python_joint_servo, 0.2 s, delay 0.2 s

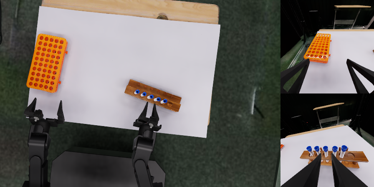R joints -5 5 18 -106 -7 -29 36, 475 -167 127, 94 -6 -32, -12 -98 -15, 27. L joints -2 -6 2 112 6 0 -43, 440 242 125, 92 2 -39, 2 -100 -1, 99. Camera 469 -128 1507, 4 1 -100, 12 -99 0
right.servo_j([-0.080, 0.096, 0.315, -1.854, -0.118, -0.499, 0.625])
right.gripper.move(0.027)
left.servo_j([-0.033, -0.100, 0.043, 1.955, 0.098, -0.001, -0.745])
left.gripper.move(0.099)

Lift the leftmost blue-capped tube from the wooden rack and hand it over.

right.servo_j([-0.178, 0.077, 0.581, -1.740, -0.139, -0.816, 0.542])
right.gripper.move(0.028)
